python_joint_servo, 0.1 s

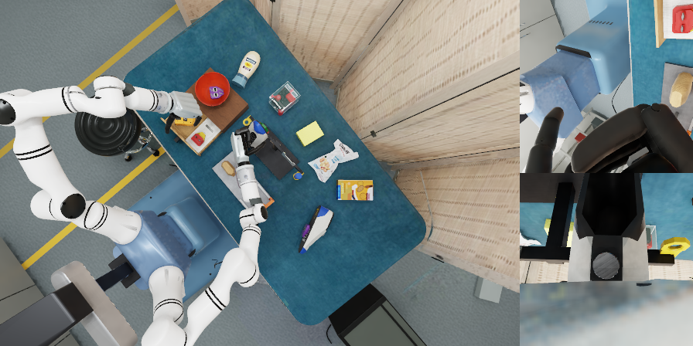R joints 85 -103 3 -45 -93 42 -49, 538 97 173, 75 -3 -66, 0 100 -6, 72, tips -32 59 139, -35 144 137, -30 80 72, -46 83 66, -64 89 60. L joints -46 -38 -60 -92 -113 56 163, 351 259 293, -60 -43 -68, 79 -17 -59, 90, tips 36 49 139, 37 154 135, 32 81 71, 49 85 65, 65 90 57. Camera 438 -59 1235, 2 3 -100, 78 -63 -1
right.servo_j([1.487, -1.800, 0.050, -0.782, -1.616, 0.732, -0.854])
right.gripper.move(0.072)
right.move_thumb(-0.032, 0.059, 0.139)
right.move_index(-0.035, 0.144, 0.137)
right.move_middle(-0.030, 0.080, 0.072)
right.move_ring(-0.046, 0.083, 0.066)
right.move_little(-0.064, 0.089, 0.060)
left.servo_j([-0.800, -0.671, -1.050, -1.605, -1.980, 0.985, 2.844])
left.gripper.move(0.090)
left.move_thumb(0.036, 0.049, 0.139)
left.move_index(0.037, 0.154, 0.135)
left.move_middle(0.032, 0.081, 0.071)
left.move_ring(0.049, 0.085, 0.065)
left.move_little(0.065, 0.090, 0.057)

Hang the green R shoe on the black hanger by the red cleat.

right.servo_j([1.482, -1.810, 0.045, -0.768, -1.621, 0.738, -0.850])
right.gripper.move(0.027)
right.move_middle(-0.029, 0.080, 0.072)
left.gripper.move(0.096)
left.move_thumb(0.036, 0.050, 0.139)
left.move_index(0.038, 0.154, 0.135)
